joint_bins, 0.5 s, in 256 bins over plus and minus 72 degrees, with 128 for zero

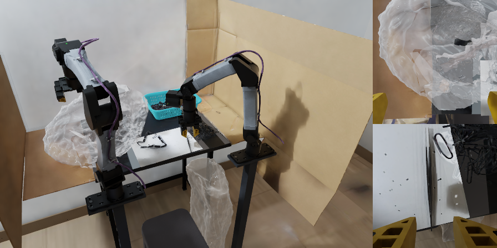R joints 51 98 66 -59 0 67, 180 -81 60, -2 -2 -100, -27 -96 2, 30. L joints 12 77 97 -82 7 10, 280 350 301, 47 -2 -88, 0 -100 2, 92. Camera -773 368 796, 77 -35 -54, -41 -91 0

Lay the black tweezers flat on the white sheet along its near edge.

128 128 128 128 128 128 85 128 128 128 128 128 128 254
